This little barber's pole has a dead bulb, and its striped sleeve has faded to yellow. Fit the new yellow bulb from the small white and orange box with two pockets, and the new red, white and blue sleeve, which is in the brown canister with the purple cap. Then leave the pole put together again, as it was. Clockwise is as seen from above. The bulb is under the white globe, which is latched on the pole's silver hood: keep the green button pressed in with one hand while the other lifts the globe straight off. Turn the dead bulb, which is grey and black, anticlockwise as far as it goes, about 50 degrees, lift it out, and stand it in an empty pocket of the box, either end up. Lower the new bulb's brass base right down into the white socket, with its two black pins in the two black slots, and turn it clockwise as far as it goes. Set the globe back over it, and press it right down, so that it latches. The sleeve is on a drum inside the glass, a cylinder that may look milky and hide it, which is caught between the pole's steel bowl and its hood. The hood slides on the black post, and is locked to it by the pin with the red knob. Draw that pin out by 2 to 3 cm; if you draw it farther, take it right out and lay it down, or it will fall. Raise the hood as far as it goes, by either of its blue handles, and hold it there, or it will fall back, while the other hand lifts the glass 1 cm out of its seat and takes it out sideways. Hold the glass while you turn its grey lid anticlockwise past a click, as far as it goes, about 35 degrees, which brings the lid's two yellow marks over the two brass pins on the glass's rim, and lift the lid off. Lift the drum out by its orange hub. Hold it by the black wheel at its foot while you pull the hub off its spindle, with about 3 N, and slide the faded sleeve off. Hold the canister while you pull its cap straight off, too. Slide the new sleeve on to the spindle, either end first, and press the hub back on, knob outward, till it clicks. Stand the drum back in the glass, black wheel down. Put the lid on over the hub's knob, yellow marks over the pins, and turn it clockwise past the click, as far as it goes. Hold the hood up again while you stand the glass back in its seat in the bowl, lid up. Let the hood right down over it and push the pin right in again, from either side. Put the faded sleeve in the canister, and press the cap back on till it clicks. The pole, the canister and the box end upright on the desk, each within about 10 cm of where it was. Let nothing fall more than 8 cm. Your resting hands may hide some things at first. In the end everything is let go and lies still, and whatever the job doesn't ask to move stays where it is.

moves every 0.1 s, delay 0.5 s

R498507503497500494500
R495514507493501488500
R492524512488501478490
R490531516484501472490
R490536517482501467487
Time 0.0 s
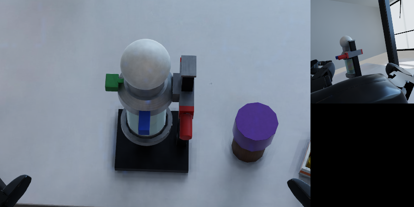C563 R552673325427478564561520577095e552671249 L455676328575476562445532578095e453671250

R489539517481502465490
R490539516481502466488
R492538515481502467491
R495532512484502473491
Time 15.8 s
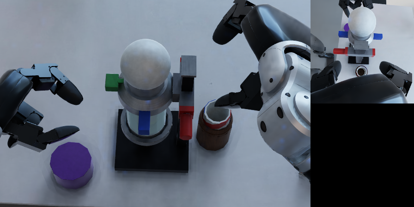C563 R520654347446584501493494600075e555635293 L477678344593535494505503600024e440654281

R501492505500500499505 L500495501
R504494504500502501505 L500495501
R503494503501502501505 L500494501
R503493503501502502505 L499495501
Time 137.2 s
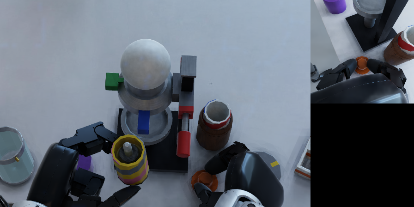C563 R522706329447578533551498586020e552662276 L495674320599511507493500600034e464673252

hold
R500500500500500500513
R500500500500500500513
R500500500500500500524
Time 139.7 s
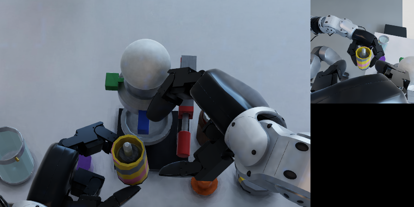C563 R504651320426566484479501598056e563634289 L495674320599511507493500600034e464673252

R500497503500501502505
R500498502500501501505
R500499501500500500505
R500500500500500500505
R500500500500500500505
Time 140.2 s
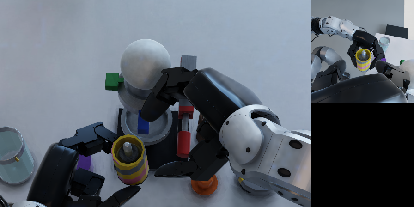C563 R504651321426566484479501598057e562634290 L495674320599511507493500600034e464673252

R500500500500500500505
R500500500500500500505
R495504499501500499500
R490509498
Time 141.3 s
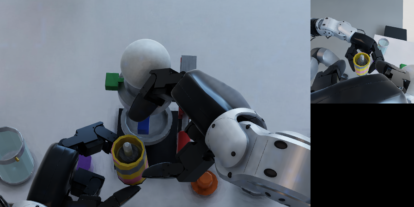C563 R500653321427567486480499598057e559636291 L495674320599511507493500600034e464673252

R500501499499499500460
R500501499499499500460
R500501499499499500467
R500500499500500499467
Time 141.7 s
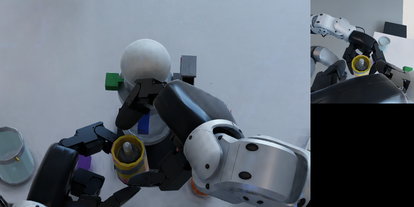C563 R497657320429569487481498598057e556637293 L495674320599511507493500600034e464673252

R500500499500500499467
hold
hold
hold
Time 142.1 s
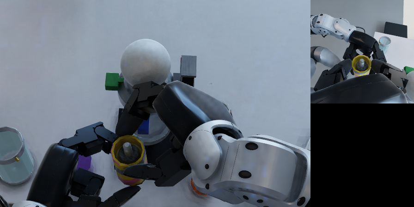C563 R497657320429569487480499598036e556637293 L495674320599511507493500600034e464673252

hold
R500497500
R499493500
R499485500 L500504501
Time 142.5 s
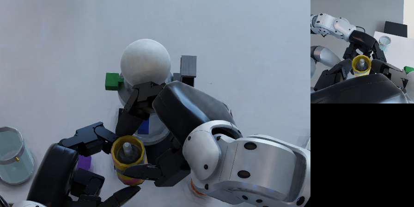C563 R497657320429570487481499598036e556636293 L495674320599511507493500600034e464673252

R499480500 L500509501
R499476499 L501513501
R498476499e500475503 L501515500
R498477499e502472502 L501514500
R498481498 L501514499
R499488499 L501510499
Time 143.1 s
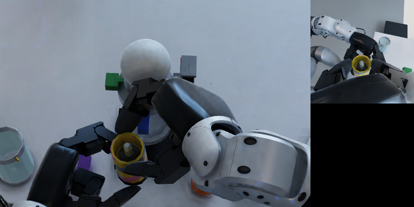C563 R497652320430570487480499598036e555633294 L495675320599511507493499600034e464673252

R500491502 L501507499
R502493503e505487497 L501505499
R504493503e507486496 L501504499
R515498505499504502490 L501503499
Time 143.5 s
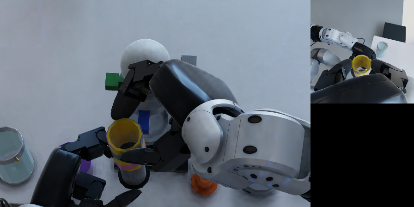C563 R496644319430570486479498598036e554626295 L495679320599512507493499600034e464673252

R526503507499506502490 L501502499
R543505511500508502490
R551505513502509503490
R556508515502510503490
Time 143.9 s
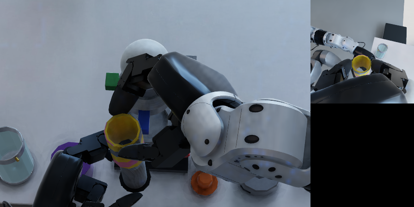C563 R497641319430571487480498598036e556623294 L495681320599512507493499600034e464673252

R555510515502510503490
R549521516503511502490
R542531517503511502490
R532543517503511502490
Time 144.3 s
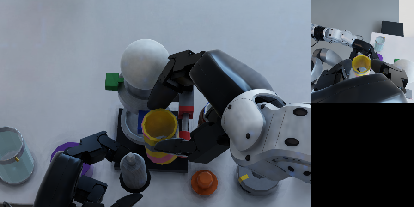C563 R511644322428569492491502600036e565622287 L495681320599512507493499600034e464673252

R527548518504512502490
R523552517504512501490
R521553517503511501490
R519551515503510501490
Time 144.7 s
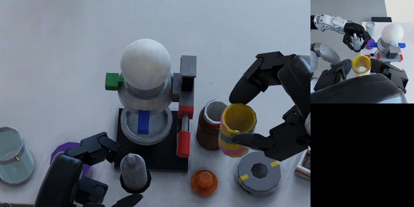C563 R530653326426567502505503600036e575626277 L495682320599512507493499600034e464673251

R518548513503509500490
R513539509503506499490
R510531506503503498490
R507517502
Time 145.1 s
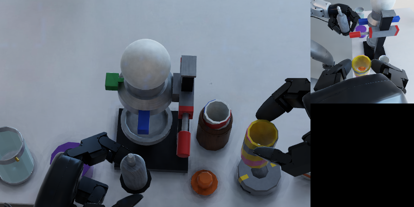C563 R537672330425565513519503598036e576634273 L495682320599511507493500600034e464673251

R505508500
R503502500
R503501500
R502501499
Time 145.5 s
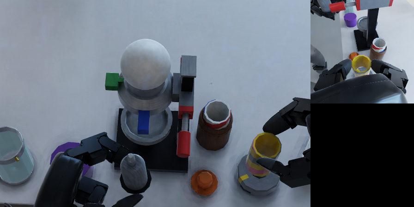C563 R541687333426565520527501596036e574642274 L495682320599511507493500600034e464673251

R502501499
hold
hold
hold
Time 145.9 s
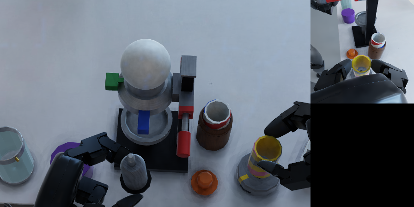C563 R542689333427565520527500596036e573644274 L495682320599511507493500600034e464673251

hold
hold
hold
hold
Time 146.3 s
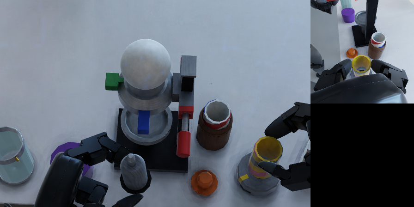C563 R542689333427565521527499596036e573644274 L495682320599511507493500600034e464673251

R500505500499500500490
R500509501
R500511501
R499510500
R499506500
R498503500
R498501500
R498501500
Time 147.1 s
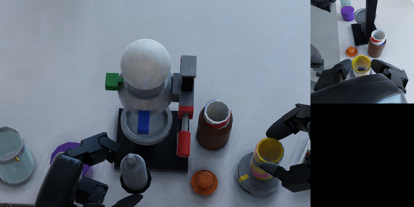C563 R543691333427566520527500596036e573645274 L495682320599511507493500600034e464673251

R498501500
hold
hold
hold
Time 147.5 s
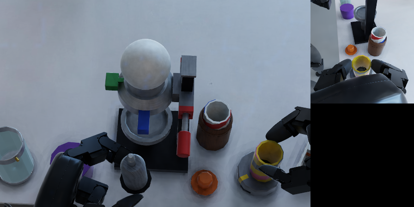C563 R543692333427566520527500596036e572646274 L495682320599511507493500600034e464673251

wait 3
R500500500499500500514
hold
R500500499499500500519
R501499500500500500516
R503495500500500501521
R505492499500500501517
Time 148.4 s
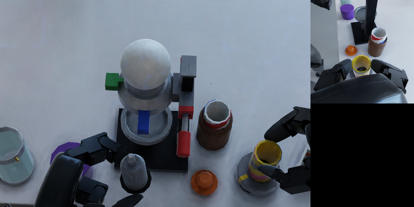C563 R542692333427565520527500596036e572646274 L495682320599511507493500600034e464673251

R513481497501500501513
R519471496501500501510
R500475509499498495508
R476485524498496491507
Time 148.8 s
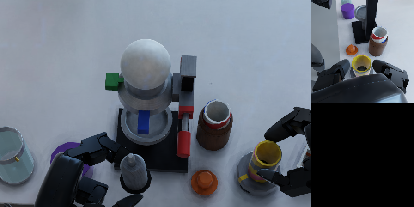C563 R543693333427566519527501596048e573645274 L495682320599511507493500600034e464673251

R465496533497495486506
R472503533496497482505
R481506527496499484505
R489505522497500487505
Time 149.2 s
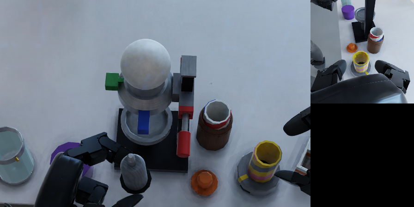C563 R548685333429567520527500596055e573641275 L495682320599511507493500600034e464673251

R499503513499501492505
R501501506500500495505
R504499502501501498505
R501498502501500499505
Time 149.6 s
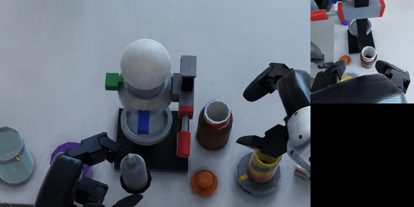C563 R532683345437577511518501598056e564641286 L495682320599511507493500600034e464673251

R500497502501500499505
R500497502501500499505
R500498502501500499505
R500498501501500500505
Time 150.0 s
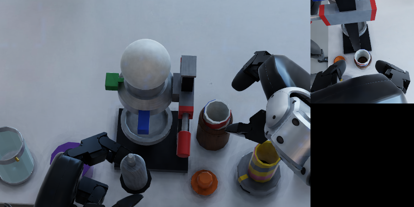C563 R532685348442581510519502598057e559640290 L495682320599511507493500600034e464673251

R500499501501500500505
R500499501501499500505
R500499501500500500505
hold
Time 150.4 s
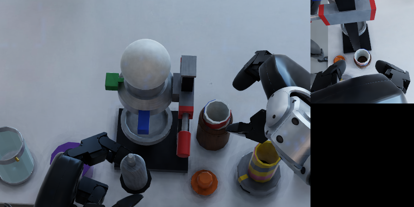C563 R532684348443581510519501598057e558640290 L495682320599511507493500600034e464673251

hold
hold
hold
R493509500
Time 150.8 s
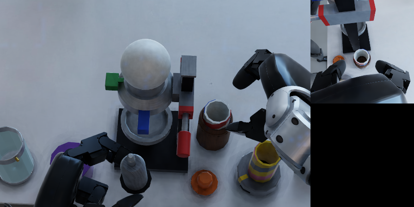C563 R531684348443581511519500598057e558640290 L495682320599511507493500600034e464673251

R487517501
R485522502
R489522503501500499500
R496515503
R500507501
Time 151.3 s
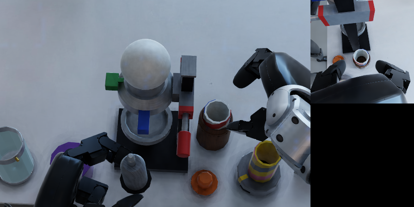C563 R531684348443581510519501598057e557641290 L495682320599511507493500600034e464673251

R502503500501500499460
R500503498500500499460
R500503498500500499460
R500502498500499500467
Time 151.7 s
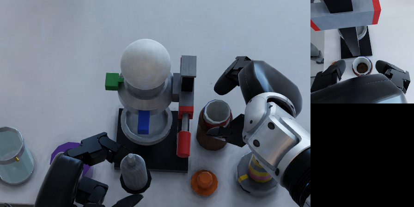C563 R525691349442581510518501598057e552644291 L495682320599511507493500600034e464673251

R499502498500499500467
R500502498500499500467
R500502499
R500502499
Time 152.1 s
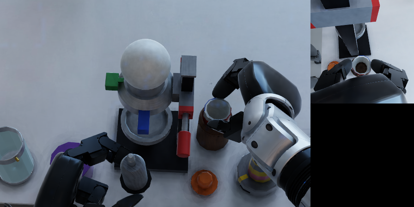C563 R526691350443581511519500598036e551644292 L495682320599511507493500600034e464673251

hold
hold
hold
hold
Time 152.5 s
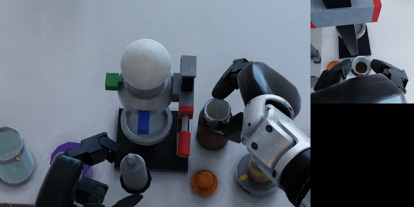C563 R526691350443581512519499598036e552644291 L495682320599511507493500600034e464673251

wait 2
R500493499 L497496500499500503490
R500485499 L494493498497500506490
R499478499 L495493499498500506490
R498471503 L497497500499500503490
R498470504 L499500500
R498470503
R498474503
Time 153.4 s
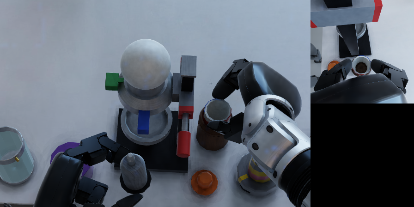C563 R526691348443582510518501598036e553643291 L494680320599513507493501600034e463673251

R498477503
R500476501502499501490
R502472499502498501490
R504460493502494501490
